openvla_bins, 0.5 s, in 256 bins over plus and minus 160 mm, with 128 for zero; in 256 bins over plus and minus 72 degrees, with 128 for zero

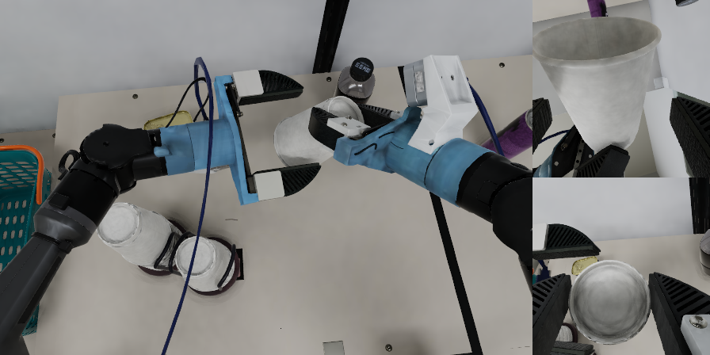R 95 -79 473, -53 -44 72, 84 -16 52, 62. L 48 -65 498, 94 -18 30, -22 -97 10, 96. Camera 720, -1 -32 -95

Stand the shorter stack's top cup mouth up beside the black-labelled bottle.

129 128 127 128 128 128 140 151 125 136 128 128 129 171
